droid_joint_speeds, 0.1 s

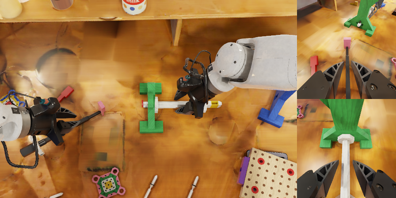R joints 16 -62 -59 -90 74 3 29, 419 -70 30, 0 49 -87, 100 -1 0, 39. L joints -43 -28 89 -109 -74 -4 -19, 370 242 55, 31 -54 -78, -85 -52 2, 29. Camera 94 39 784, 42 -1 -91, -4 -100 0

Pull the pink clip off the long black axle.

[0.00, 0.00, 0.00, 0.00, 0.00, 0.00, 0.00, 0.55, 0.02, -0.01, -0.02, 0.01, 0.00, 0.00, 0.00, 0.68]
